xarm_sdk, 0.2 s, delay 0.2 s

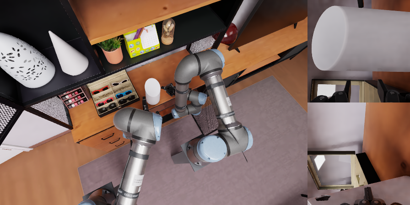R 510 -328 -354, 76 58 -28, -31 -6 -95, 0. L 482 -163 -356, 94 -31 -13, -14 -2 -99, 44. Camera 53 -28 644, 35 -17 -92, -44 -90 0
right.set_servo_cartesian([510.2, -327.6, -353.5, -106.4, 7.8, -54.9])
right.set_gripper_position(3)
left.set_servo_cartesian([482.2, -163.2, -356.2, -97.5, -3.7, -107.7])
left.set_gripper_position(423)

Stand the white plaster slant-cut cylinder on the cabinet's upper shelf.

right.set_servo_cartesian([512.2, -326.6, -355.3, -106.0, 7.9, -54.9])
right.set_gripper_position(5)
left.set_servo_cartesian([484.2, -163.1, -356.1, -97.3, -3.6, -107.7])
left.set_gripper_position(427)
